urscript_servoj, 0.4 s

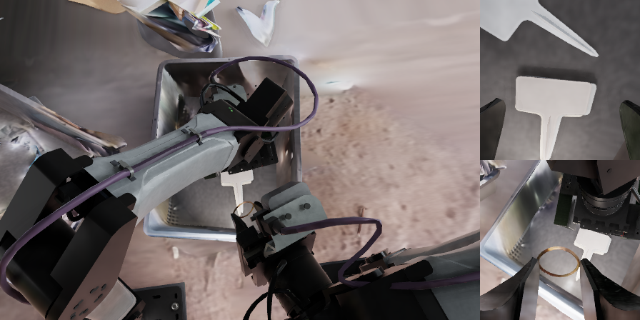R joints 105 61 55 -58 74 66, 99 1 264, 90 36 -25, 36 -93 -6, 31. L joints -47 100 64 -38 -18 -51, 252 -4 64, 40 2 -92, 11 -99 2, 86. Camera -5 24 720, 37 -5 -93, -13 -99 0
servoj([1.8349, 1.0646, 0.9630, -1.0060, 1.2895, 1.1594]) # right
rq_move(166) # right
servoj([-0.8225, 1.7444, 1.1119, -0.6678, -0.3102, -0.8931]) # left
rq_move(3) # left

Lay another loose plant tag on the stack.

rq_move(185) # right
servoj([-0.7342, 1.7973, 1.2224, -0.8188, -0.3789, -1.2167]) # left
rq_move(1) # left
